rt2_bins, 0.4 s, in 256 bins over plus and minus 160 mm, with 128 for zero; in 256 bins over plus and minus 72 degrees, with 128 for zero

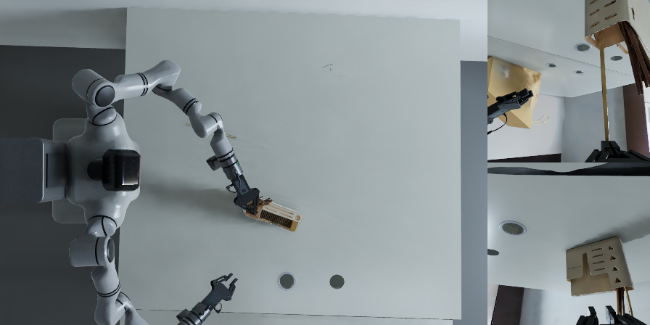R 386 -378 237, 66 60 -45, -67 75 1, 17. L 459 -136 336, 45 -86 -26, 88 47 -4, 4. Camera 363 2 1999, 4 1 -100, 100 0 4

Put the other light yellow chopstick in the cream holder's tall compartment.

0 128 128 128 128 128 128 181 127 127 76 128 128 128 255
